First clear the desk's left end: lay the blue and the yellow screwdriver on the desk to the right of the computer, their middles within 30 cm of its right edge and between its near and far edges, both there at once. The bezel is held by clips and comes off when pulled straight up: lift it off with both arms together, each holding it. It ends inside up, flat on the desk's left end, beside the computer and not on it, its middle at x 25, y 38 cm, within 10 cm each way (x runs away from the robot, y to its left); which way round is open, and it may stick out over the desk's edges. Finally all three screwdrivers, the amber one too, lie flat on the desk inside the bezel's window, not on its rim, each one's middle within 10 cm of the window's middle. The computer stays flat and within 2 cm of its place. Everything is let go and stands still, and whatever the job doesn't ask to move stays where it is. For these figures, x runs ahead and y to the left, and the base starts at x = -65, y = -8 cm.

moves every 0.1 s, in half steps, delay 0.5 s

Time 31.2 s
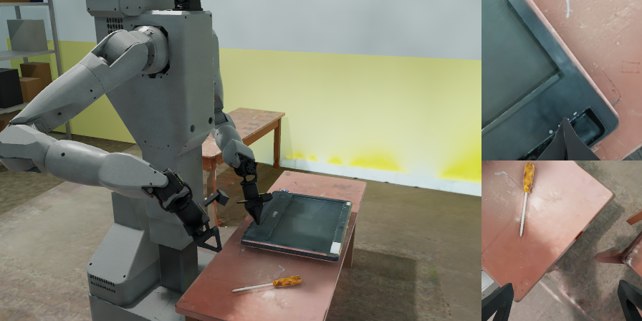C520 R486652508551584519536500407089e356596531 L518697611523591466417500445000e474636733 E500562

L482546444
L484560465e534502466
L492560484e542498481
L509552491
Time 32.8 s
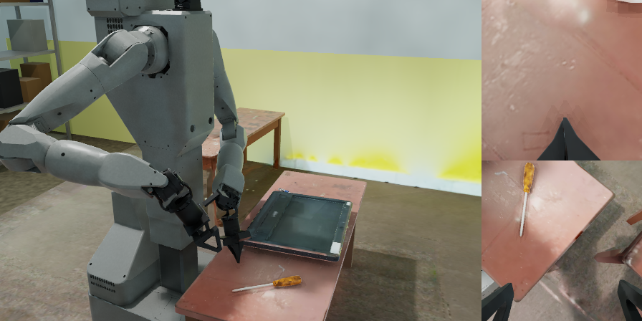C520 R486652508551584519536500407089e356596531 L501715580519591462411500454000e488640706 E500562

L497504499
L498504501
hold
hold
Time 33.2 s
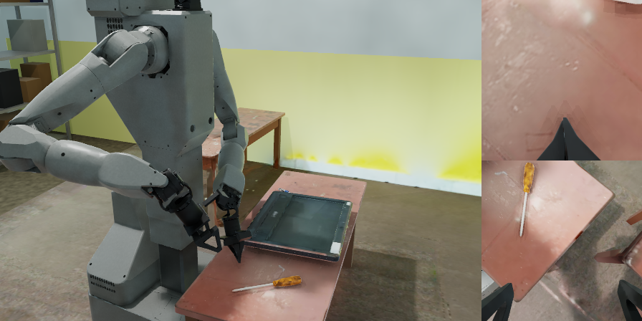C520 R486652508551584519536500407089e356596531 L502715580520590462411500454000e489640706 E500562

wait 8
L500492500500502500540
L501480502500502500540
L505458504500500500540
L504440507500500500524
L517434525498498501511e521492536
L521442545499496503500e528486553
L548468579499492503500
L566484597498488501500
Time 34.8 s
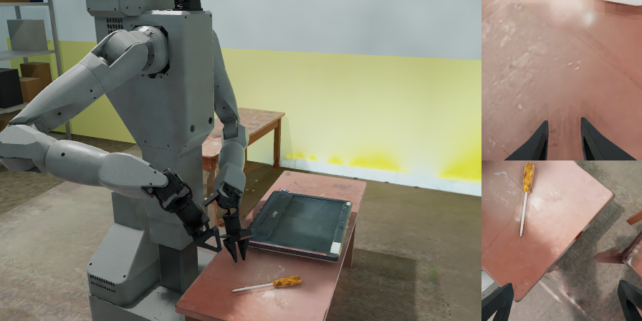C520 R486652508551584519536500407089e356596531 L503711581520590462411501455042e491639708 E500562

L585498616498484501500
L575512628502486504500
L569516629500486504500
L572514627499486503500
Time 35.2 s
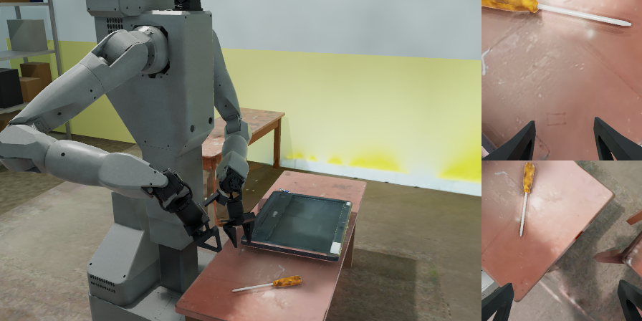C520 R486652508551584519536500407089e356596531 L507698587519590461412498452051e494636717 E500562

L576508625499486503500e526438599
L579508626500484504500e525434593
L581508627498484505500
L582508629499484503500
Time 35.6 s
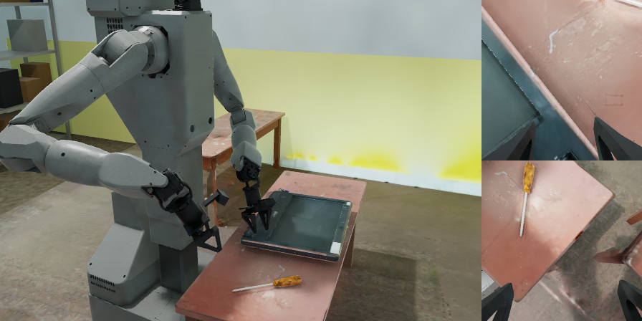C520 R486652508551584519536500407089e356596531 L525697608523589461418496443051e500628735 E500562

L575510628501486502500
L571512625500486504500
L575512628500484504500
L580510630502484504500e495444556
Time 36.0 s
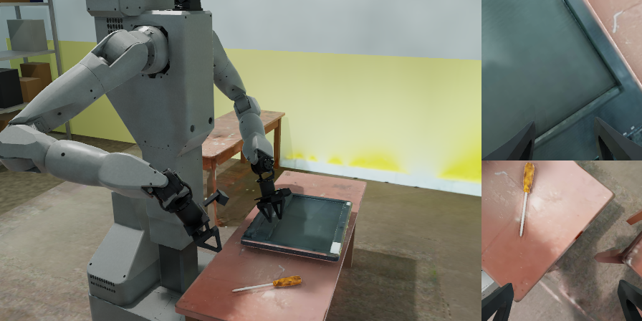C520 R486652508551584519536500407089e356596531 L541697630524589461425492435051e504617752 E500562

L578510629500484504500e494448550
L570516626500484504500
L563518625500486504500
L571514628500486504500
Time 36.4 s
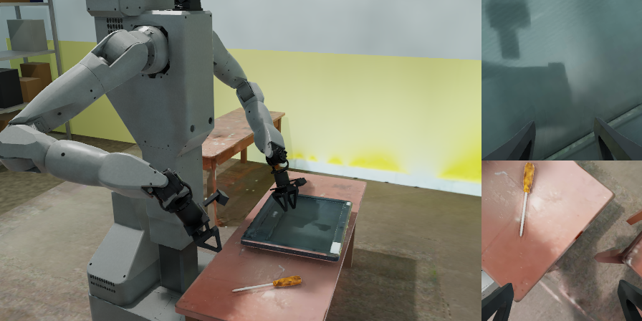C520 R486652508551584519536500407089e356596531 L556697652526588461432488428051e507604766 E500562

L580506625500484504500
L583504626499484503500
L576510621499484503500e497480515
L570516619500484504500e496492509
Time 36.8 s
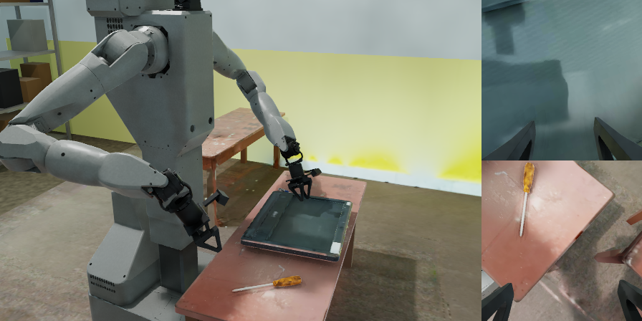C520 R486652508551584519536500407089e356596531 L572697675527588462440485421051e507593774 E500562

L551534599500488504500
L532548576501490506500
L518556540500494504500
L511556512
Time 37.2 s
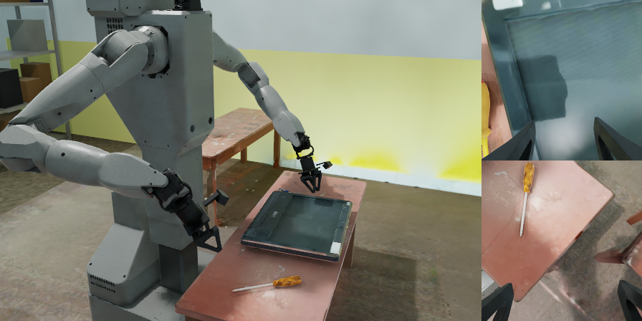C520 R486652508551584519536500407089e356596531 L590696698530588462449481416051e509586778 E500562

L502544495
L496536493
L497520495
L499508494
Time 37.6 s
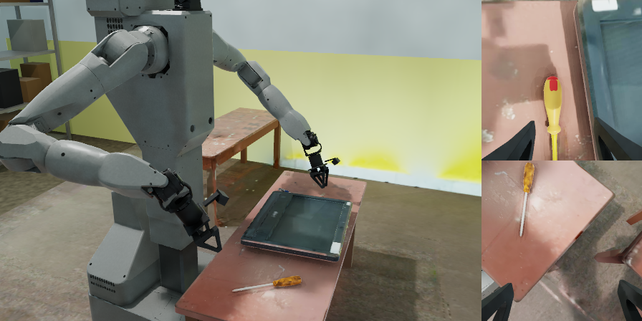C520 R486652508551584519536500407089e356596531 L599703716531589466457481412051e509587777 E500562

L499504498
L499506498
L499506498
L499504498
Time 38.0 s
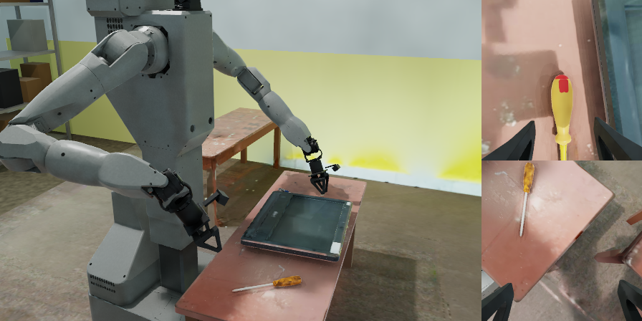C520 R486652508551584519536500407089e356596531 L599709715530589464457479412051e508592774 E500562

L499504498
L499504498
L499504498
L499504498
L499504498
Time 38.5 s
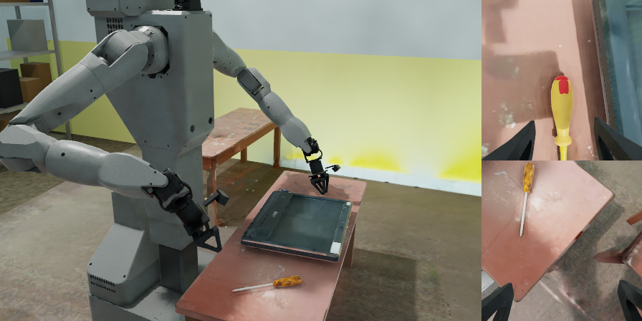C520 R486652508551584519536500407089e356596531 L599709715530589465457480412051e508593774 E500562

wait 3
L507510496
L514520493
L512522494
L505526493
L503528496
L506528499
L505522497
L505522497
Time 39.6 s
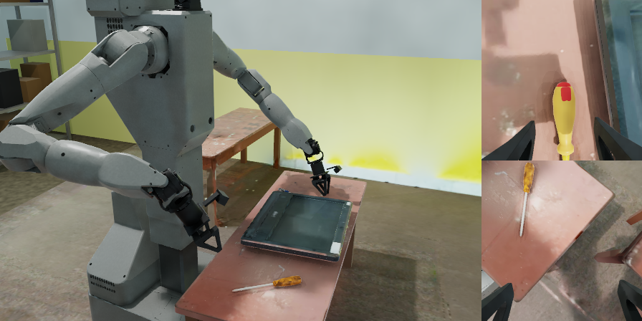C520 R486652508551584519536500407089e356596531 L601711714531588464456480412051e509595772 E500562

L505526497
L503526496
L501520497
L499514498
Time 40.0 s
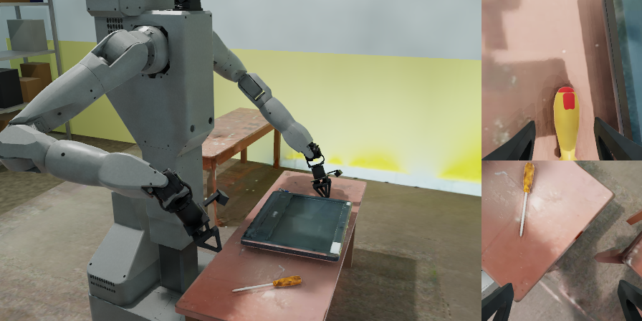C520 R486652508551584519536500407089e356596531 L602716713530588464456479412051e509599769 E500562

L501512502
L500514500
L500512500
L500508500
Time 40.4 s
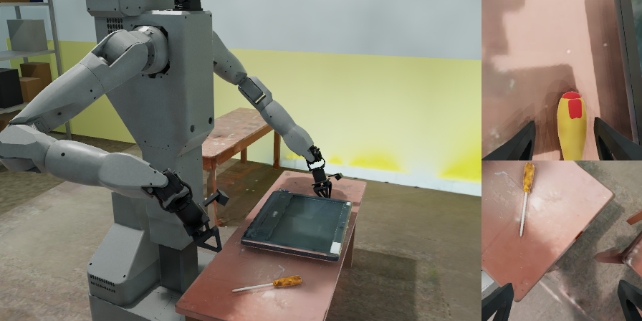C520 R486652508551584519536500407089e356596531 L602719713530589464456479412051e510601766 E500562

L499508503
L499506503
L499504503
L498506501
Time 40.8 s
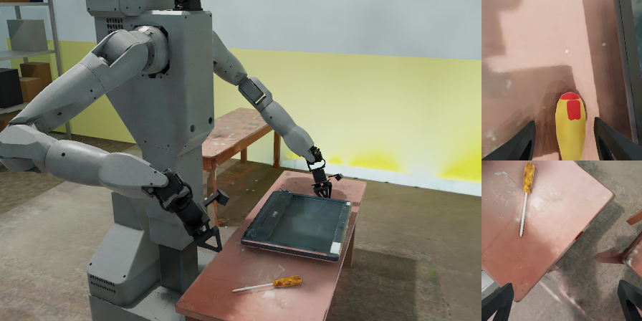C520 R486652508550584520537500407089e356596531 L603719713529588463456478413051e510602766 E500562

L500500500
hold
hold
L499504503
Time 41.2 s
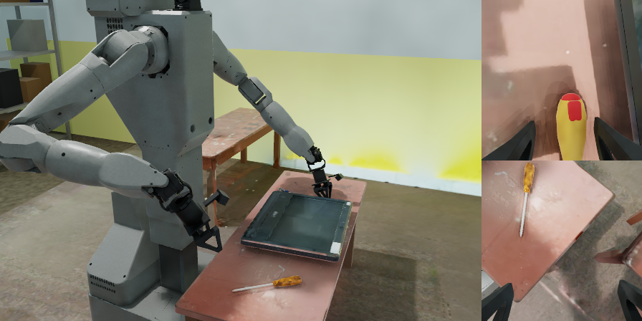C520 R486652508550584520537500407089e356596531 L603719713530588464456479412051e510602766 E500562

L499504503
L499504503
L499504503
L498504501
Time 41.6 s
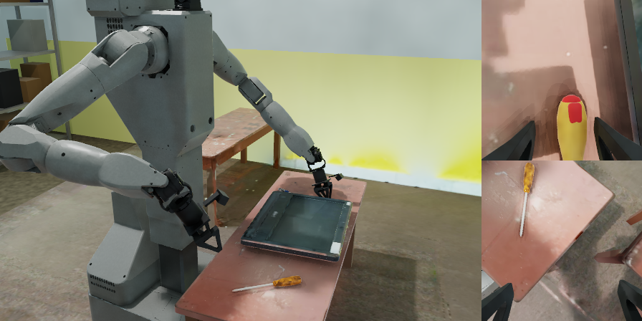C520 R486652508550584520537500407089e356596531 L603719713530588464456479412051e510602766 E500562

hold
L498504496500500500484
L496504493500500500484
L495504491500500500491
L496504493
L498504496
L498506496
L498504496
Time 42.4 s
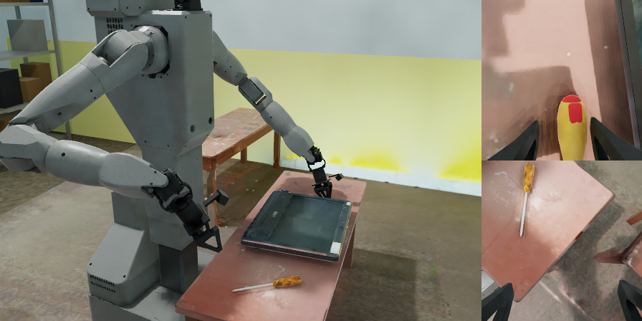C520 R486652508550584520537500407089e356596531 L603719713530588464456480412035e510602766 E500562

L499504498
hold
hold
hold
hold
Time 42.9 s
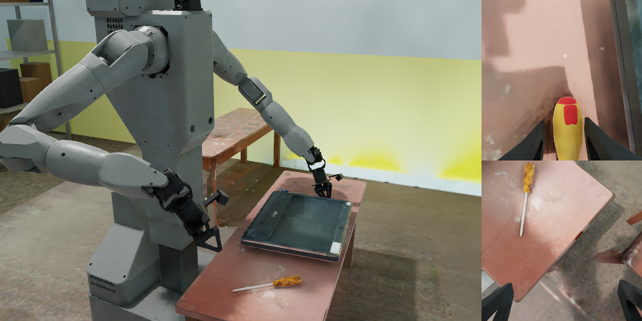C520 R486652508550584520537500407089e356596531 L603719712530588464456480412035e510602765 E500562

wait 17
L500504500500500500466
L500504500500500500466
L500502500500500500478
L498502501500500500479
L500504500500500500479
L499504503
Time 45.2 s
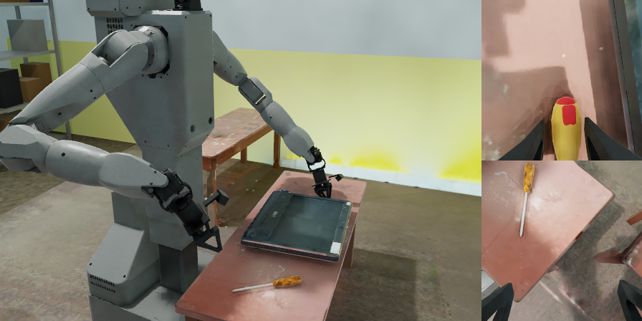C520 R486652508550584520537500407089e356596531 L603719711530588464456480412023e510602765 E500562

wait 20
L503498501
L502496504
L503482505
L502468508
L507440510
L510422511
L501418493501502497490
L490426476
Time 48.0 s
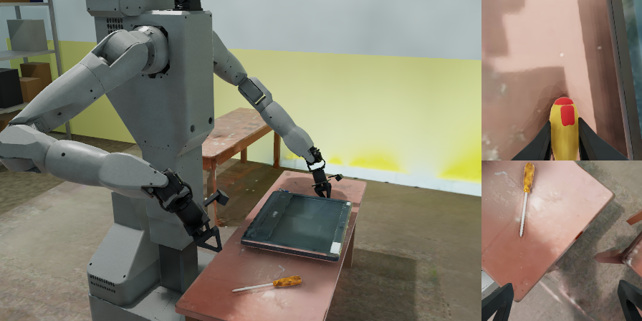C520 R486652508551584519537500407089e356596531 L602719711530588464456479413023e510600767 E500562

L467450440502508499490
L452470415502510499490
L440488387501510497490e482532491
L430498374502510499490e478552480
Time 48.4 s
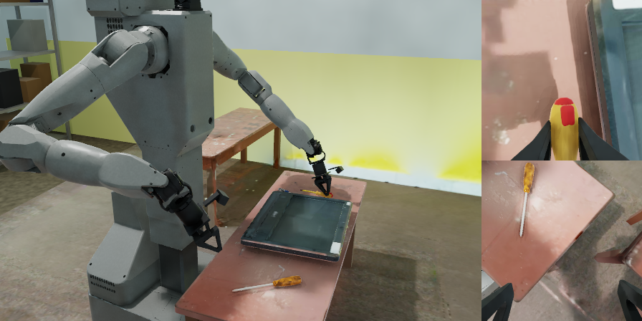C520 R486652508551584519537500407089e356596531 L603705712531588465457480412023e509593772 E500562

L423508364502510499490
L424506361500512500490
L434500363501512497490
L445492364500510496490
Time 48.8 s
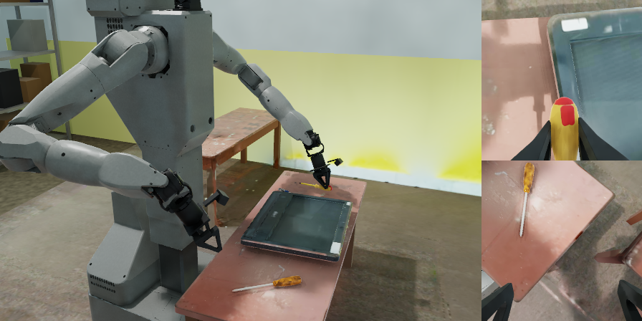C520 R486652508551584519537500407089e356596531 L596697699531589466452484414022e509591775 E500562

L448488360499510494490
L444490360498510496490e483576432
L441494359498510496490e482576426
L434498359499510498490
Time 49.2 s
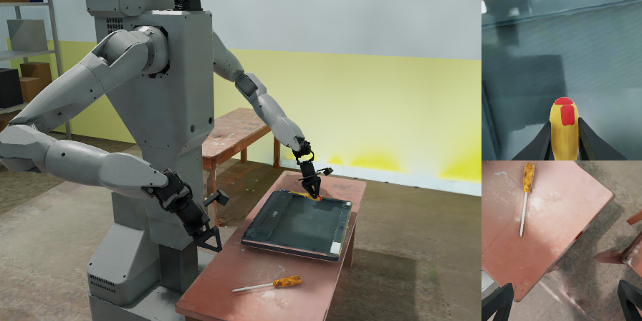C520 R486652508551584519537500407089e356596531 L580700676528590468446487417022e505601769 E500562

L436494359501510497490
L444488360500510496490
L445488359500510496490
L445486359500510496490
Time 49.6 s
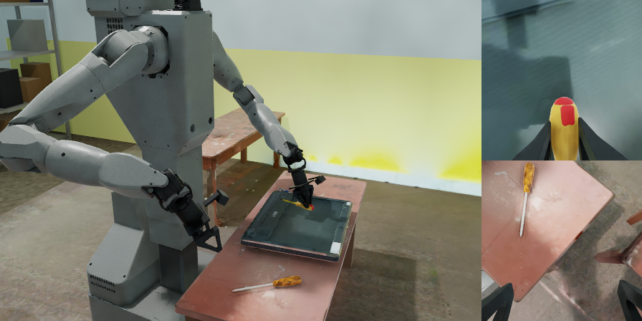C520 R486652508551584519537500407089e356596531 L569699652529590468441490420022e502613758 E500562

L445488359500510496490e504546399
L441492359498510496490e502542395
L447490363500510496490
L448488365501508497490
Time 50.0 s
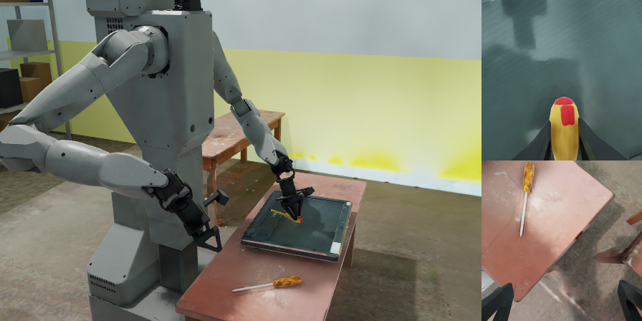C520 R486652508551584519537500407089e356596531 L555699628529590469436494424022e499625742 E500562

L449492366500508496490
L446498370500508496490
L457518399501508497490
L471532423
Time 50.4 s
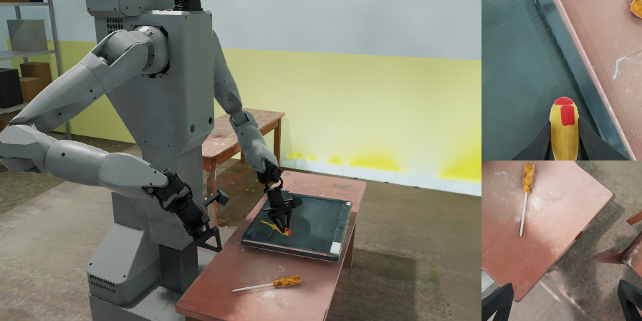C520 R486652508551584519536500407089e356596531 L542700603528591468430497428022e497634723 E500562

L493546456
L505558479
L510554493
L511546494
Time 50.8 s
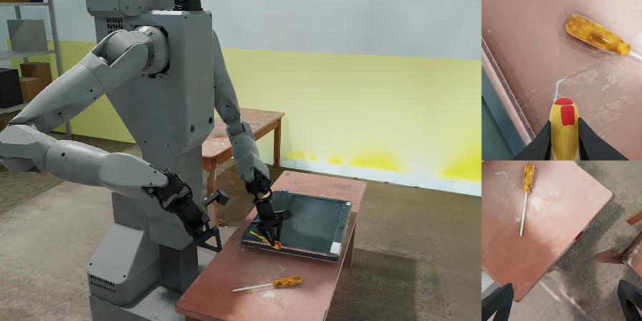C520 R486652508551584519536500407089e356596531 L531701580528591468426499432022e494638705 E500562

L509530491
L505520488
L507510487
L509506491
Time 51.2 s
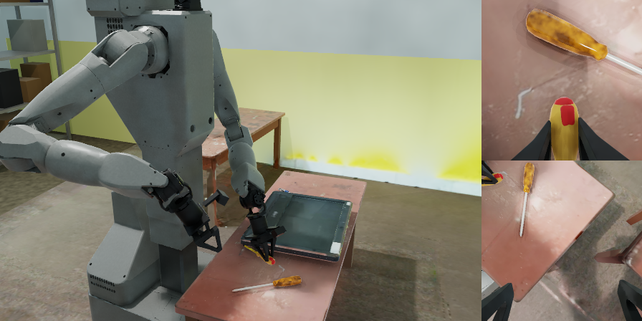C520 R486652508551584519536500407089e356596531 L529713576528591469426500432022e493639697 E500562

L509502491
L507500492
L507496492
L505496493
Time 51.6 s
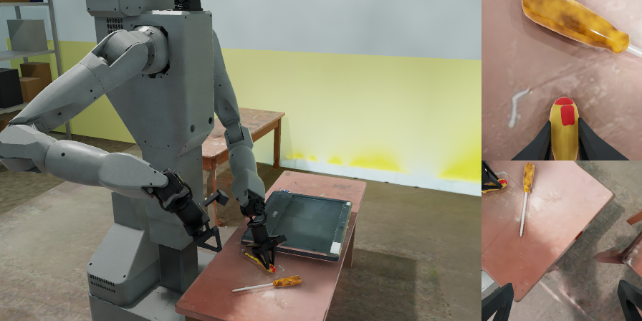C520 R486652508551584519536500407089e356596531 L529718576528591469426500432022e493639696 E500562

L508496494
L506498495
L506498495
L504500495
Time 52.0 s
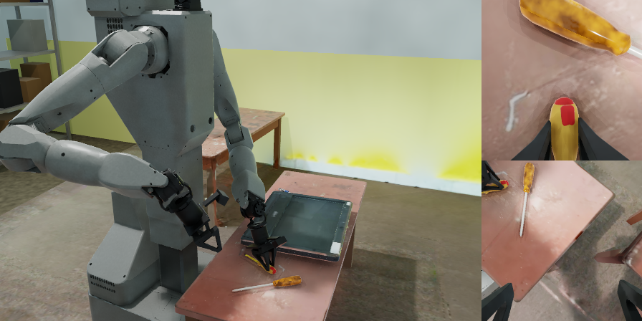C520 R486652508551584519536500407089e356596531 L529719576528591469426500432022e494639695 E500562

hold
hold
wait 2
L500502500500502500517
L500502500500502500517
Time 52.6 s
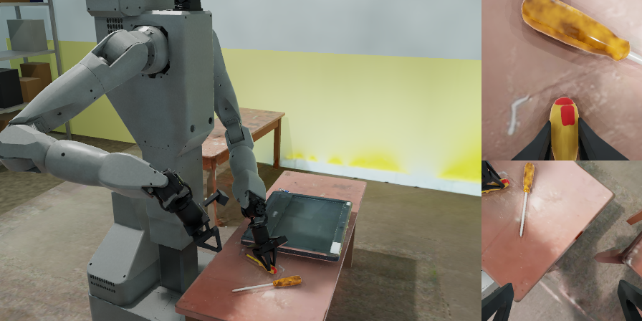C520 R486652508551584519536500407089e356596531 L530718575529590469426500432022e494639695 E500562

L501504502502500499516
L501504502
L499504503
L498504501
L499504503
L499504503
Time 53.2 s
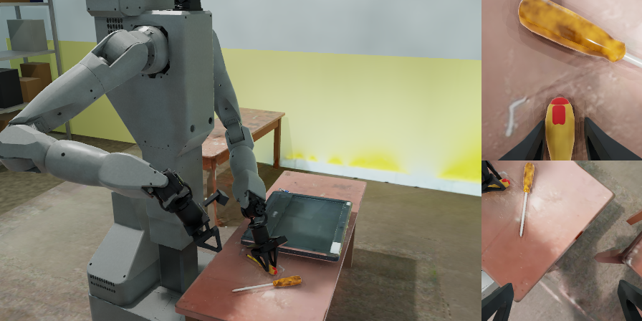C520 R486652508551584519536500407089e356596531 L530718575529590468426500433037e494639694 E500562

L498504501
L498494501
L500482500
L498456501
L500436500
L501430520
L500434536
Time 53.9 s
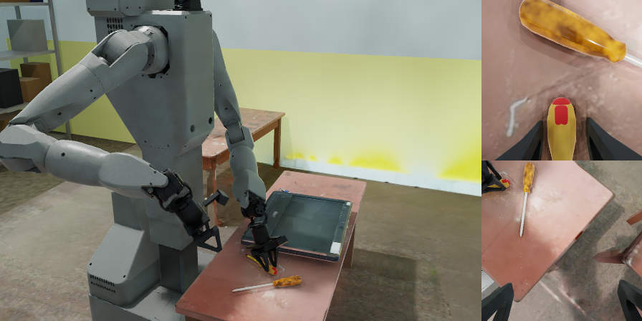C520 R486652508551584519536500407089e356596531 L530718575529590469426501433037e494639695 E500562

L505454571
L511474596500498500500
L517496629
L521510649503496501500
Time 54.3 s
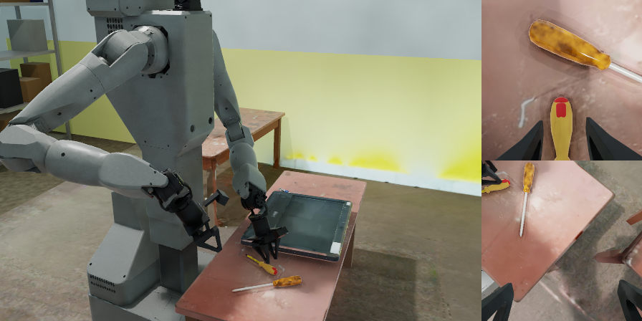C520 R486652508551584519536500407089e356596531 L530705574530590468426501433037e494639698 E500562

L520514656
L523512662e511450643
L522508664503496501500e512440645
L523506671e510428646
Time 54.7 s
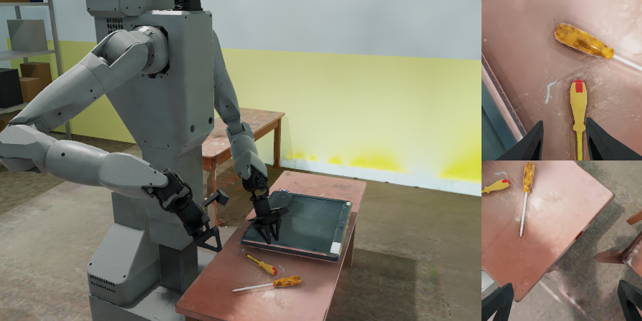C520 R486652508551584519536500407089e356596531 L533696589530589467426500433037e495637713 E500562

L525506679e511416647
L524508686503496501500e509402648
L525508692e510390646
L526506698e509378644
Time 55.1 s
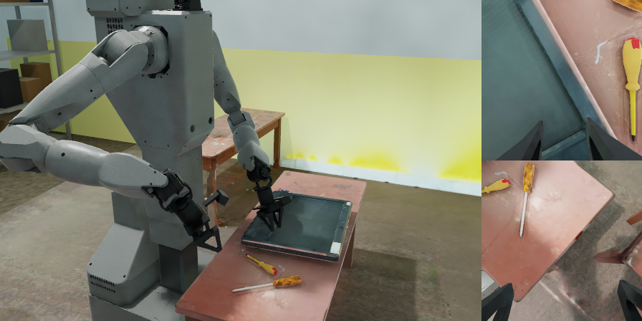C520 R486652508551584519536500407089e356596531 L536697614530590468427500431037e496630735 E500562

L525504701504496498500e509370635
L518504657e508396602
L516504658e508390595
L511504613e506420564
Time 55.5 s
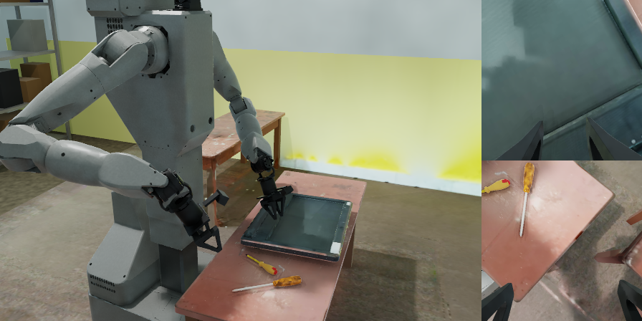C520 R486652508551584519536500407089e356596531 L540698637530590469429500430037e498618755 E500562

L513504617e508416559
L508504577
L507506591503498501500
L504504565
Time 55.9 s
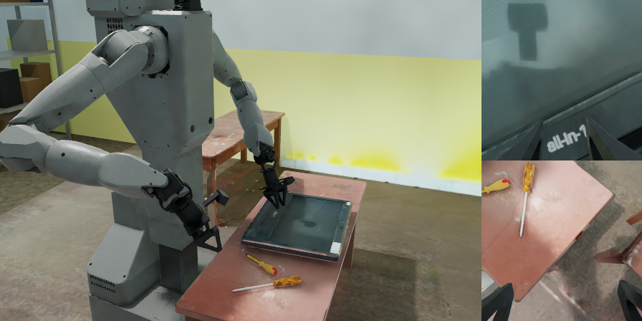C520 R486652508551584519536500407089e356596531 L544698661532590469430500429037e499602771 E500562

L508506595
L517504620501498502500
L521506649
L525506667506496499500
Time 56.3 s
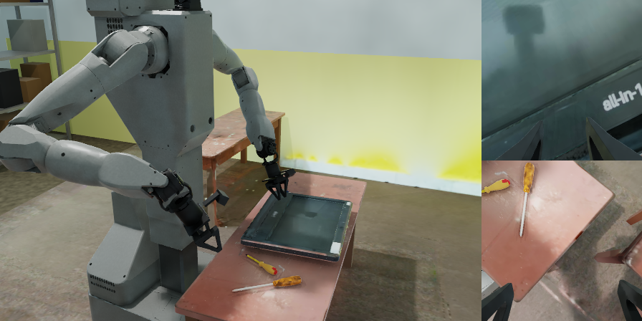C520 R486652508551584519536500407089e356596531 L547698678532590470430501428037e501588781 E500562

L525504658506496499500
L519504650
L519508641
L515514638504498500500
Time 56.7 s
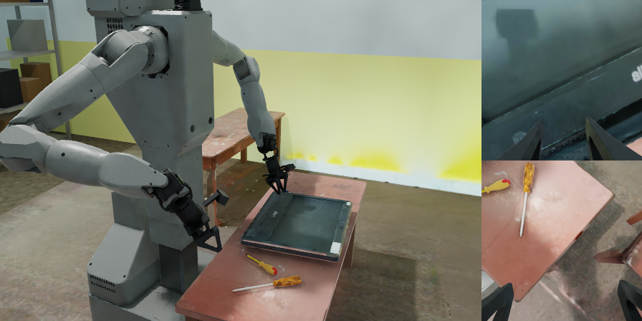C520 R486652508551584519536500407089e356596531 L549698697531590469431498428037e503574786 E500562

L514530614
L512542588
L505552554
L497558533
